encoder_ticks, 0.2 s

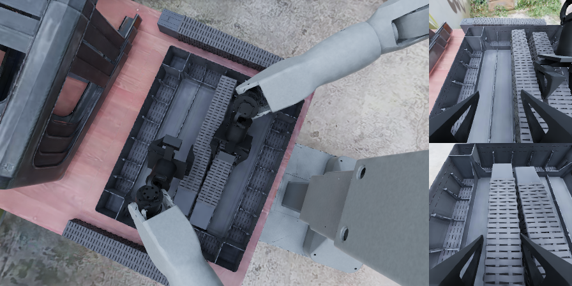R joints -8 -40 47 100 -2 -20 45, 388 -25 67, 3 71 -71, 100 -5 -1, 66. L joints 27 32 -53 -84 7 13 53, 531 -18 119, 1 -76 -65, -100 3 -4, 78. Camera 397 37 967, 4 -11 -99, -95 -32 -1
1959,1592,2584,3189,2026,1825,2565,66,2360,2407,1448,1096,2131,2196,2650,78

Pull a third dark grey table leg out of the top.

1958,1593,2583,3188,2025,1825,2566,40,2360,2407,1448,1096,2131,2196,2650,78
